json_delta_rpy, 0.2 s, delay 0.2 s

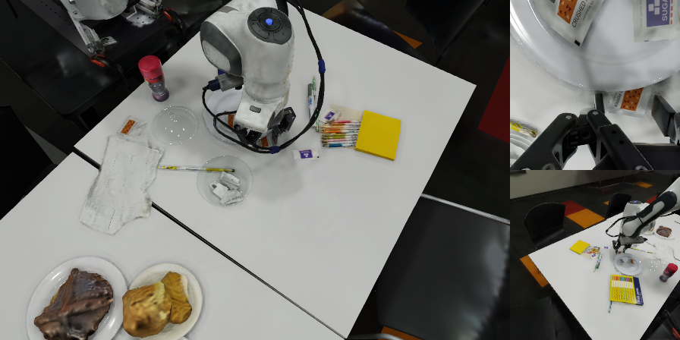R 627 -25 14, -1 0 -100, 46 89 0, 51. Camera 900 -372 716, -30 35 -89, 75 66 0

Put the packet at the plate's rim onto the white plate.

{"arm": {"position": {"x": -0.3, "y": -0.2, "z": 0.4}}}
